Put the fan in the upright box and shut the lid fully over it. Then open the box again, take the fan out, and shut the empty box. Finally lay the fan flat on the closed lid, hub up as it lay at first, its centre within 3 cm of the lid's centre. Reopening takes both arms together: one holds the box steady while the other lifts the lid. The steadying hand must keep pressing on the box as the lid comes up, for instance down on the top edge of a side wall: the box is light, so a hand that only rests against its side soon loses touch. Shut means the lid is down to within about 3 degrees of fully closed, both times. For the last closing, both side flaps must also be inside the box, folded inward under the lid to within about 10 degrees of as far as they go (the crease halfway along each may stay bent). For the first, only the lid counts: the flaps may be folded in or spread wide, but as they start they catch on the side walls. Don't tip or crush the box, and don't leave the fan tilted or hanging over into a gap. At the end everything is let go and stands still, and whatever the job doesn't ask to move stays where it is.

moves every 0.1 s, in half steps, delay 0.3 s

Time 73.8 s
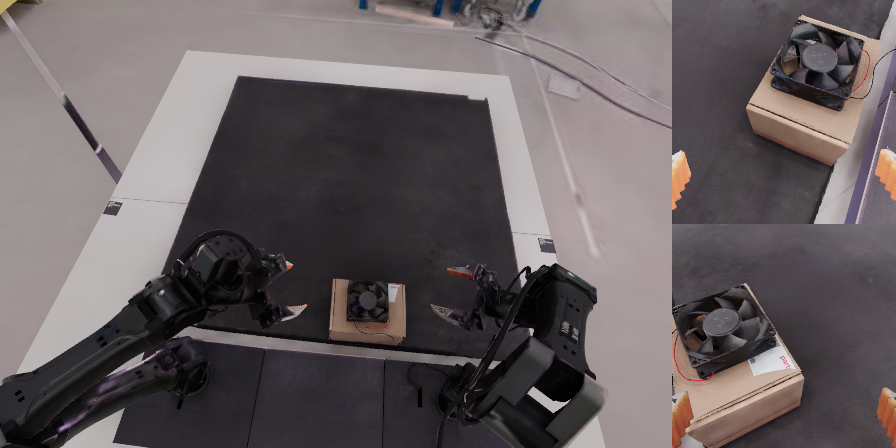C558 R558675318424547545551501586089 L483670317577557527534499406090

hold
hold
hold
hold
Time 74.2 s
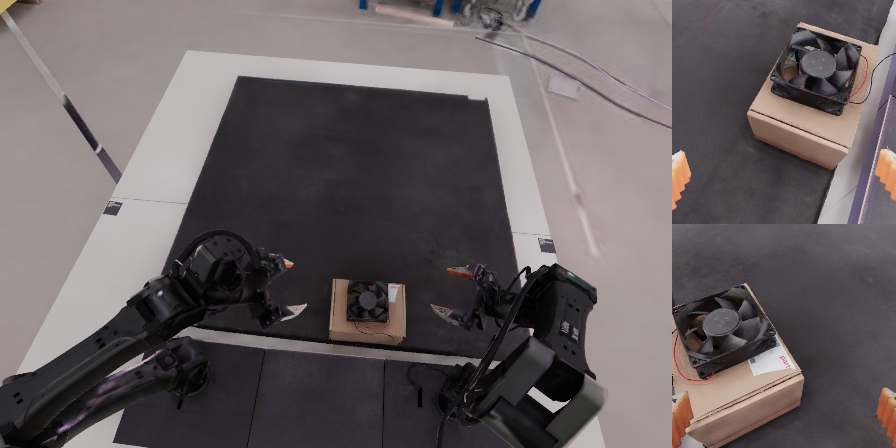C558 R558675318424547545551501586089 L483670317578556528534500406090

hold
hold
hold
hold
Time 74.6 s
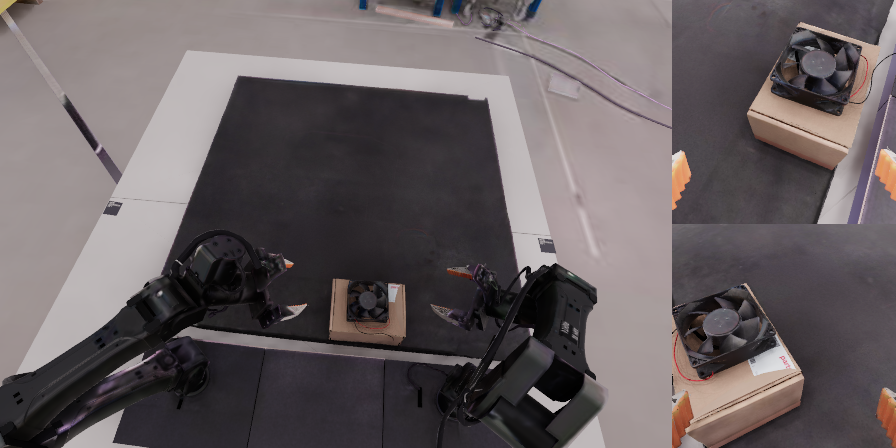C558 R558675318424547545551501586089 L483670317578556528534500406090

hold
hold
hold
hold
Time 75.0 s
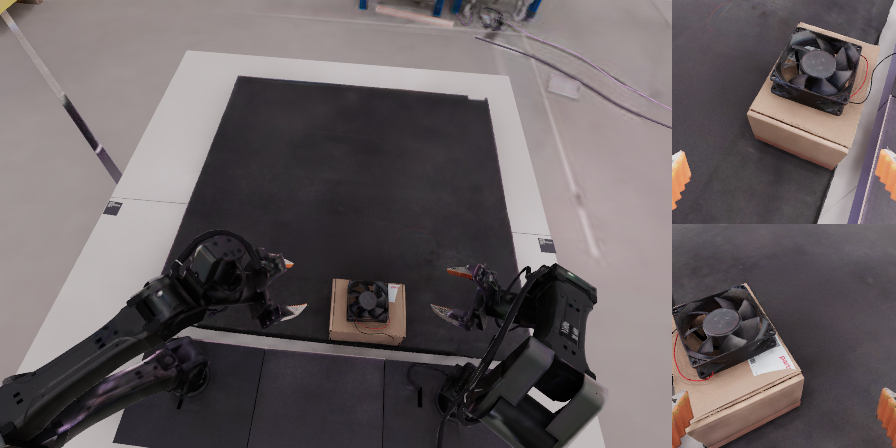C558 R558675318424547545551501586089 L483670317578556528534500406090

done
